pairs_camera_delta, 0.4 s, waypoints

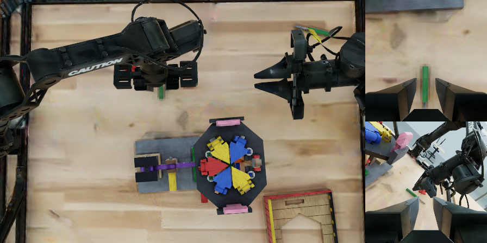R 161 -84 707, -98 8 19, -18 -78 -61, 19. L -57 -81 834, 3 31 95, -100 3 3, 29. Camera 870, -3 -5 -100

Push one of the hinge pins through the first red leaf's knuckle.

R: grip=+1 | L: position x=+1 y=+9 z=+27 rotation rx=+0.0 ry=+0.1 rz=-0.1 grip=-1
